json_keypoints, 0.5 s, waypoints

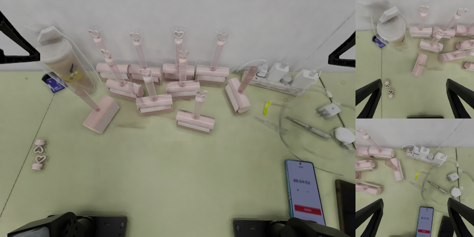R 280 -280 295, 50 -1 -86, -1 -100 1, 96. L 287 282 291, 48 -2 -87, -2 -100 1, 96. Camera 103 1 451, 43 1 -90, 2 -100 -1
{"right": {"points": [219.6, -278.4, 398.7, 280.6, -221.8, 294.5, 279.8, -337.9, 295.6]}, "left": {"points": [228.9, 284.6, 396.3, 285.7, 224.4, 291.9, 288.2, 340.5, 290.8]}}

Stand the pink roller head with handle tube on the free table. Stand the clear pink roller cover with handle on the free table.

{"right": {"points": [220.6, -256.4, 296.8, 304.1, -191.8, 217.8, 317.7, -300.1, 219.0]}, "left": {"points": [188.2, 311.9, 302.3, 255.8, 236.5, 217.9, 289.1, 340.8, 222.5]}}
